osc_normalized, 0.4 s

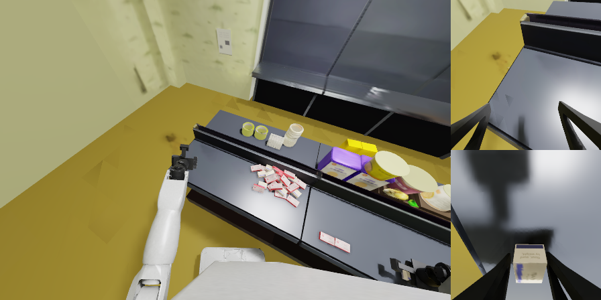R 80 -786 21, -9 -17 -98, 91 -42 -1, 45. L 605 294 178, 79 7 -61, -1 -99 -14, 89. Base. Camera 158 60 896, 58 1 -82, 2 -100 0

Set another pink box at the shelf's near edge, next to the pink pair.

[0.009, -0.008, 0.093, 0.000, -0.016, -0.010, -0.02, 0.000, 0.000, 0.000, 0.000, 0.000, 0.000, -0.97, 0.000, 0.000, 0.000]
